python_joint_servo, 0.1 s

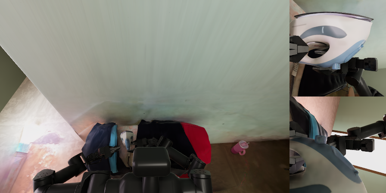R joints -26 -22 60 -86 -16 -11 47, 315 146 101, -17 97 -18, 96 21 21, 37. L joints 6 79 -47 -103 33 -39 -15, 317 220 103, 45 -86 -25, -89 -40 -21, 0. Camera -64 31 1183, 64 -1 -77, 0 -100 1
right.servo_j([-0.448, -0.386, 1.044, -1.509, -0.280, -0.184, 0.824])
right.gripper.move(0.037)
left.servo_j([0.100, 1.383, -0.822, -1.796, 0.577, -0.682, -0.265])
left.gripper.move(0.000)

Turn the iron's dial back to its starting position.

right.servo_j([-0.449, -0.385, 1.044, -1.508, -0.281, -0.184, 0.825])
right.gripper.move(0.000)
left.servo_j([0.148, 1.401, -0.800, -1.756, 0.621, -0.764, -0.311])
